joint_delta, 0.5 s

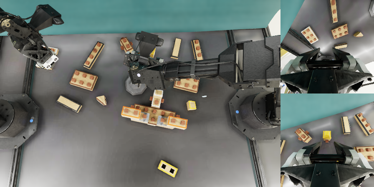R joints -12 34 0 -46 72 119, 231 -62 41, 65 -25 -71, -35 -94 2, 50. L joints 47 -19 37 1 70 -2, 182 297 146, 2 -1 -100, -65 -76 -1, 50. Camera -120 -7 704, 29 -2 -96, -3 -100 1

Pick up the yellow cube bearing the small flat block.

R480528503483471513499
